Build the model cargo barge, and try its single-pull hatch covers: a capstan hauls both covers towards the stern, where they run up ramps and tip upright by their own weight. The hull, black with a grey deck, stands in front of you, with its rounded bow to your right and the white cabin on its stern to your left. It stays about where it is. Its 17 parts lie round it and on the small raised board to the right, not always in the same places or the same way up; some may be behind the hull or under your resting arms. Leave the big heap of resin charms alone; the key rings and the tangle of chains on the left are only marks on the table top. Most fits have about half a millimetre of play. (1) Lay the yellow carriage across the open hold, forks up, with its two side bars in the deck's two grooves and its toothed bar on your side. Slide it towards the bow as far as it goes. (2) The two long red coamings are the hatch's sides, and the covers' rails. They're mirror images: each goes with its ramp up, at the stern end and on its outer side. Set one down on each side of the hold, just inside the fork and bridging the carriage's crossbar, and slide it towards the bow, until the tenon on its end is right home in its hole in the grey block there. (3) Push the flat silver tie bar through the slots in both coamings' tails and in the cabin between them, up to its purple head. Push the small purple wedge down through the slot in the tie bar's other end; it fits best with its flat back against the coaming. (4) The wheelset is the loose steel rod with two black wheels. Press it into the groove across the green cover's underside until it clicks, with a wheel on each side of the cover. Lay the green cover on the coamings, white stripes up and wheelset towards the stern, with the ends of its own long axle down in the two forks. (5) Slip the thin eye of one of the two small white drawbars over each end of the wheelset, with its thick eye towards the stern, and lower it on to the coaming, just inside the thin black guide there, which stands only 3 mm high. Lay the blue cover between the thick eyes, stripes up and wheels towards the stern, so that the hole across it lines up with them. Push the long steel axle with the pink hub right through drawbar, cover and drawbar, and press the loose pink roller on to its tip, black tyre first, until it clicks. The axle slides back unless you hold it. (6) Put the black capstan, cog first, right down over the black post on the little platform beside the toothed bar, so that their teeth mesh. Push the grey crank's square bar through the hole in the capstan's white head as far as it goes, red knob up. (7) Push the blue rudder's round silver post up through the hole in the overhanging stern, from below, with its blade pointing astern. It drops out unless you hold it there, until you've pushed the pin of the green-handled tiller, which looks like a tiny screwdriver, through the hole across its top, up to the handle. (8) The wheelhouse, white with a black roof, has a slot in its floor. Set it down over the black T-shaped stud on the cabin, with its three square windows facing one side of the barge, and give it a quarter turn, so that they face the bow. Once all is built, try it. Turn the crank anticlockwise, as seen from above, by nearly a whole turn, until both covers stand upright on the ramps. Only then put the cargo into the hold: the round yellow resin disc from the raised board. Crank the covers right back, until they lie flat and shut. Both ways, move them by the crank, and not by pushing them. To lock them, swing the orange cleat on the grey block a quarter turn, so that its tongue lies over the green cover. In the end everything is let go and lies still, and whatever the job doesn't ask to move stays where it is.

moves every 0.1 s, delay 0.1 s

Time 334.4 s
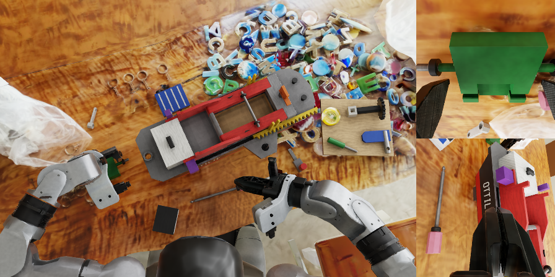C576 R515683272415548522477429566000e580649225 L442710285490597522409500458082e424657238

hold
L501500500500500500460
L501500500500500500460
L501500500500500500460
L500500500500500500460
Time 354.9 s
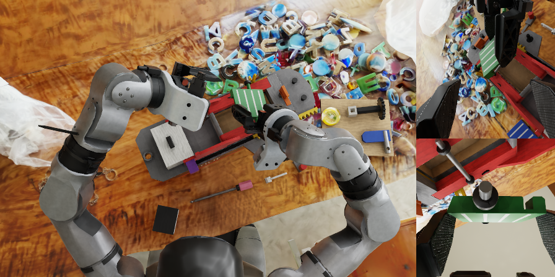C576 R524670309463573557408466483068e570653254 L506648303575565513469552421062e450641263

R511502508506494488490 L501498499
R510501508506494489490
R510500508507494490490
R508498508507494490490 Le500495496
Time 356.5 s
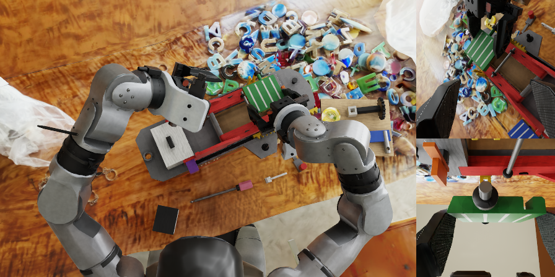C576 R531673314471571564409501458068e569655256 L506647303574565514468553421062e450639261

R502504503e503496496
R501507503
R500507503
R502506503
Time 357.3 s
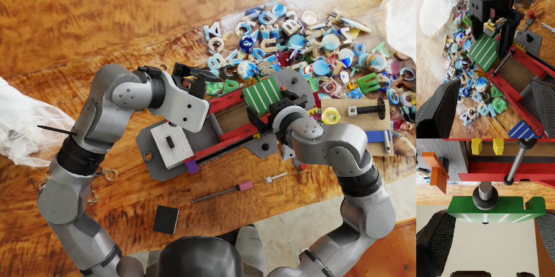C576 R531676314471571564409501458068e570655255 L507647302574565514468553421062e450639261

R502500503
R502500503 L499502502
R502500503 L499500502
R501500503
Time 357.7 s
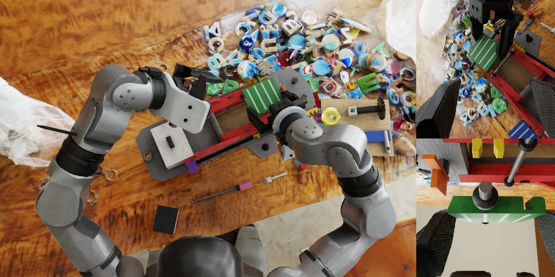C576 R531676314471571564409501458068e570655255 L506647302574565514468553421062e450638261

R501500503
R501500503
R501500502
R501500502
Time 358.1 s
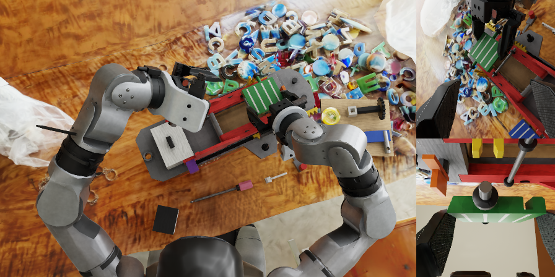C576 R531676314471571564409501458068e570655255 L506647303574565514468553421062e450638261

R501500503
R502500503
R502500503
R501500503
R501502503
R501503502
R501505502
R501503503
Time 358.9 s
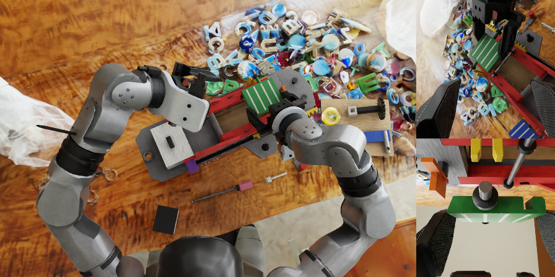C576 R531677313471572563409501458068e570656255 L506647303574565514468553421062e450638261

R501502503
R501502503501501500490
R500504503
R501503503
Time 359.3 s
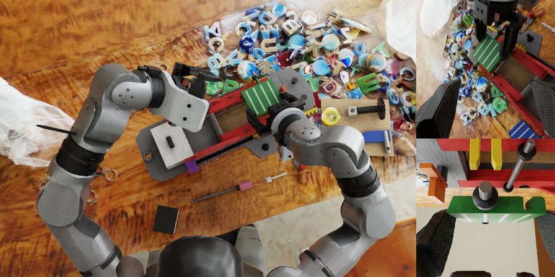C576 R531678314471572563409501458068e570657255 L506647303574565514468553421062e450638261

R500503503
R500503502
R500503503500501500490
R500502503
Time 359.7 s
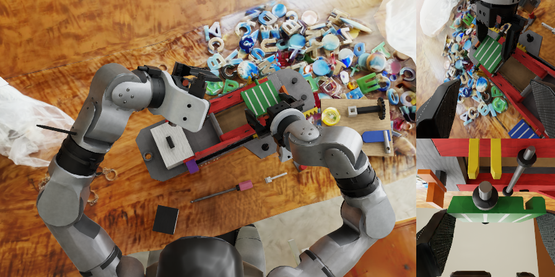C576 R530680313471572563410501457068e570657255 L506647303574565514468553421062e450638261

R501501503
R502500502
R501500502
R501500503
R502500503
R502500503
R502500502
R502500502
R502500503
R502500503
R502500503
R501500502
R501500502
R501500503
R502500503
R502500503
R501500502
R502500502
R502500503
R502500503
R502500504
R503500504
R503500504
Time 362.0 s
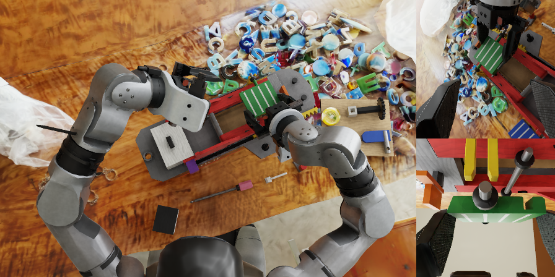C576 R530680314471572563410501457068e570657255 L506647303574565514468553421062e450638261

R502500504
R502500503
R501499503
R501499503
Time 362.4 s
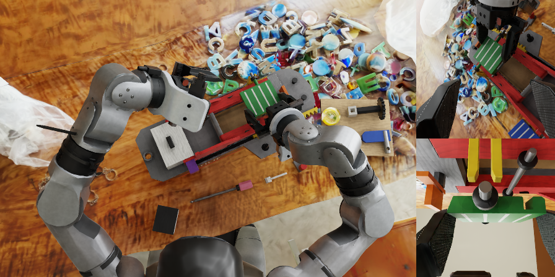C576 R530680314471572563410501457068e570658255 L506647303574565514468553421062e450638261

R501499503
R501499503
R501499502
R501499502
R501499502
R501499502
R501499502
R501499502
R501499502
R501499502
R502501502501502501490
R502502502
R502504502
R501504502
R501504502
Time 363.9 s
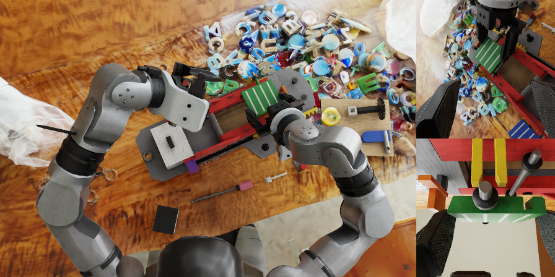C576 R531681314471571564409500459068e571658255 L506647303574565514468553421062e450638261

R501505501
R501505501
R501505501
R501505501
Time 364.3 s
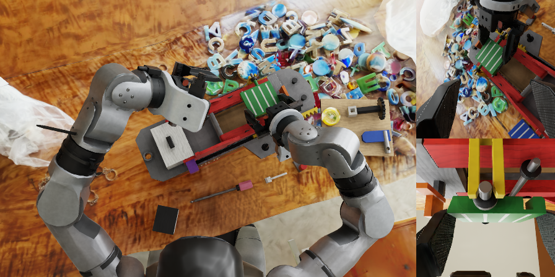C576 R530683314470571563409500458068e571659255 L506647303574565514468553421062e450638261

R502505501
R502503501
R501503501
R502504501
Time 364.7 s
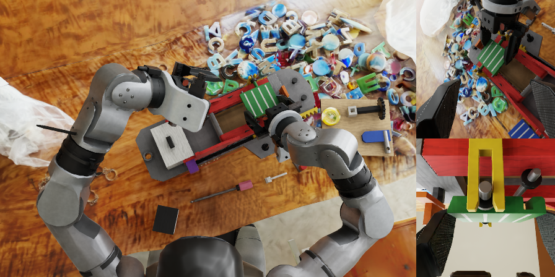C576 R530684314471572563409500458068e571660255 L506647303574565514468553421062e450638261

R501503501
R501501501
hold
hold
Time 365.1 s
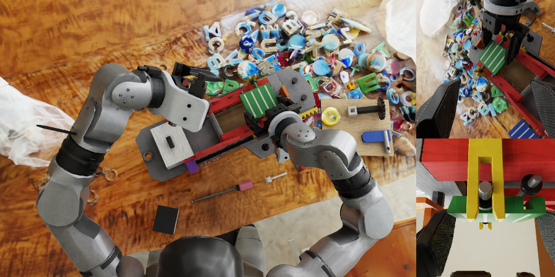C576 R530685314471571563409500458068e572661255 L506647303574565514468553421062e450638261

hold
R502500501
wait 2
R501501501
R501502500501501499490
R501504500
R501505500
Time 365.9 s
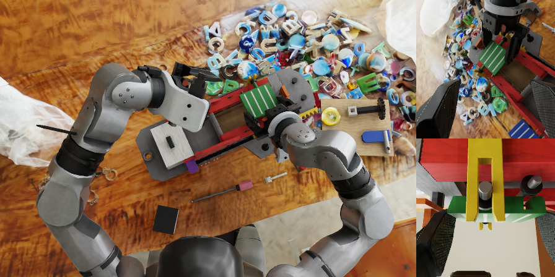C576 R530685314471571565409501459068e572661254 L506647303574565514468553421062e450638261

R501505500
R501506500
R501508500
R502508500
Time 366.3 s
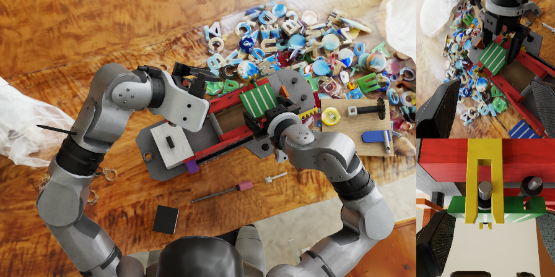C576 R530685314471570565409501459068e572662254 L506647303574565514468553421062e450638261

R501510499
R501511499
R501512499
R501511499497500498490
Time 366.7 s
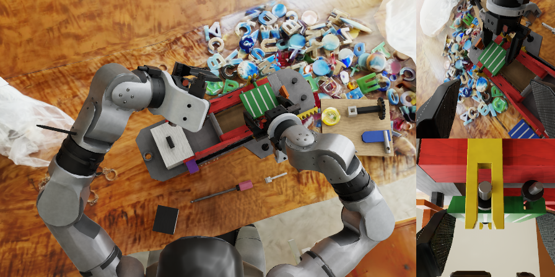C576 R530685314471569566409501458068e572662254 L506647303574565514468553421062e450638261

R501511498497500498490
R501511498497500498490
R501511498497500498490
R501511498497500498490
R501511498497500498490
R501511498497500498490
R501511498497500498490
R501511498497500498490
R501511498497500498490
R501511498497500498490
R501511498497500498490
R501511498497500499490
R501512499496500498490
R502513499496500498490
R502514499496500498490
R503514499496500498490
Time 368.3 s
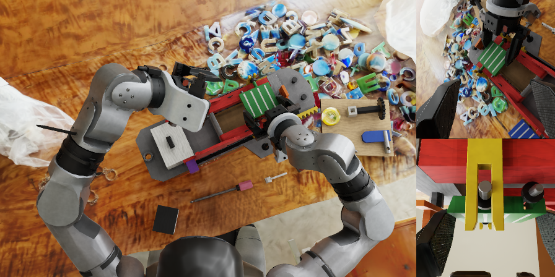C576 R530685315470569566409501458068e572662254 L506647303574565514468553421062e450638261

R501514498496500498490
R500514497496500498490
R500514498496500498490
R501514499496500498490
